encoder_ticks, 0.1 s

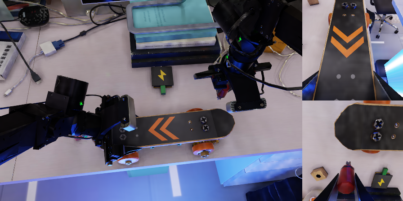R joints 16 111 102 -79 -1 -166, 360 -189 128, 1 2 -100, -5 100 2, 22. L joints -23 100 56 -14 46 53, 294 34 69, 0 -81 -58, -100 -1 1, 80. Camera 77 17 605, 49 -5 -87, -11 -99 0
2230,3308,3206,1154,2032,157,22,1781,3189,2682,1886,2574,2650,80

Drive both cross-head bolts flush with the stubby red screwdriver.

2283,3274,3182,1140,2044,146,0,1781,3189,2682,1886,2574,2650,39
